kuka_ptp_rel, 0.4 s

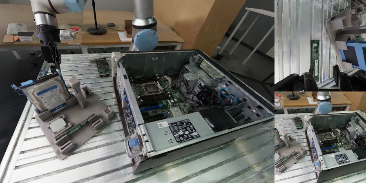R joints -14 -77 128 -131 -52 -16, 459 196 76, 0 64 -77, 0 77 64, 40. Camera 270 684 415, -28 -63 -72, -95 29 12

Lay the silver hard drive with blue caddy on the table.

PTP_REL {A1 0.51, A2 -0.51, A3 -1.55, A4 2.86, A5 -1.03, A6 -3.33}
